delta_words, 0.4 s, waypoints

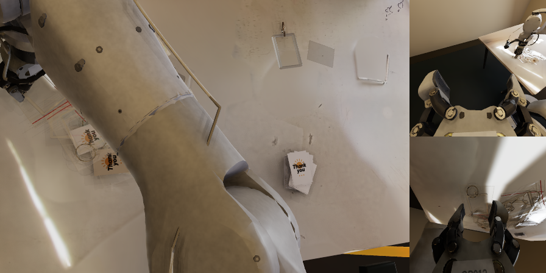R 10 684 203, 7 98 -16, 81 4 59, 55. L -435 402 30, 34 26 90, 94 -1 -35, 126. Camera 708, 34 92 20, 94 -35 0

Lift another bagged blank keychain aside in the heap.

R right 13 up 23 near 14 tipaway 8 tipright 1 close 1
